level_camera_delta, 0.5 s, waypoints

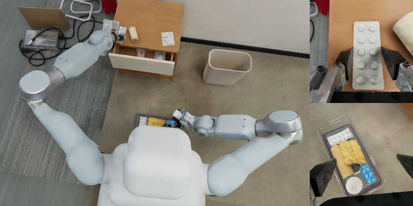R 109 1314 328, -50 80 34, 52 -4 86, 94. L -183 1095 758, 16 75 64, 97 -1 -23, 44. Camera 1549, 1 95 31, 100 -1 0

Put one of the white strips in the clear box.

R500500500500500500499 L496466482499501501485
